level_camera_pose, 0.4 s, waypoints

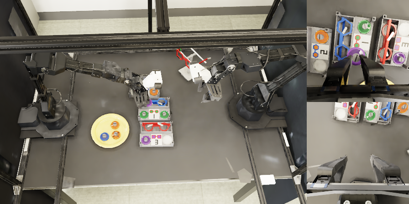R 201 948 608, -34 94 -6, -15 1 99, 50. L -25 1059 649, 37 93 4, 13 -1 -99, 16. Camera 1175, 0 86 52, 100 0 0
R550737402466594494485501599050 L494765412537593504513499401016

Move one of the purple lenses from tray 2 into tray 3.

R550737402466594494485501599051 L504765396539592501504499400000
